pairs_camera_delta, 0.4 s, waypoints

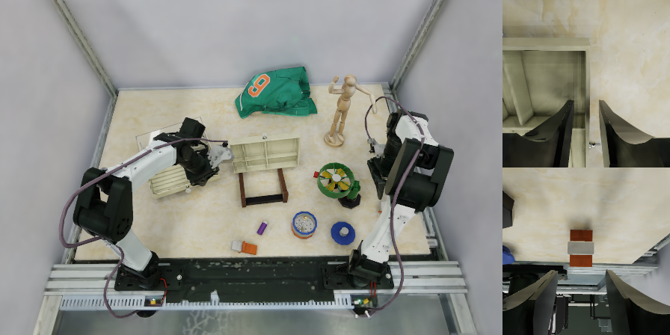R 428 82 958, 5 75 66, 100 -8 2, 47. L -158 39 1010, 38 33 86, 35 82 -46, 24. Camera 952, -3 -50 -87

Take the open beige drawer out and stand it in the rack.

R: position x=+0 y=+0 z=+0 grip=+1 | L: position x=+1 y=+1 z=-1 rotation rx=-0.1 ry=+0.1 rz=-0.1 grip=-24
